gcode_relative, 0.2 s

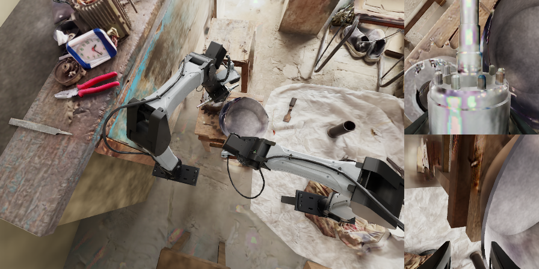R 169 22 68, 41 4 -91, 90 14 41, 34. L 349 172 148, 19 -24 -95, -74 -67 2, 54. Camera -24 87 797, 27 17 -95, 22 -97 -11

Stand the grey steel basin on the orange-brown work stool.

T1 G91 G1 X-4.5 Y-15.2 Z17.2 A0.4 B-0.2 C0.1 S39.4
T2 G91 G1 X-11.3 Y-25.2 Z-0.6 A2.0 B0.4 C3.7 S13.2
